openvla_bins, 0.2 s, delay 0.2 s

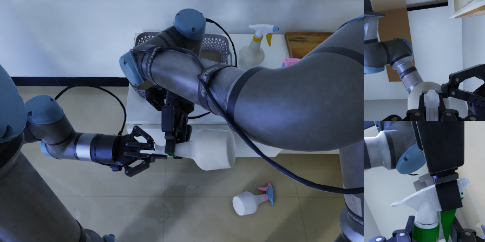R -19 74 611, -11 92 -37, 37 39 84, 44. L -49 80 641, 98 5 -17, 11 -92 37, 14. Camera 1174, 1 -46 -89

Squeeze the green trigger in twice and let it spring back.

129 129 130 128 128 128 170 128 129 128 128 128 129 8
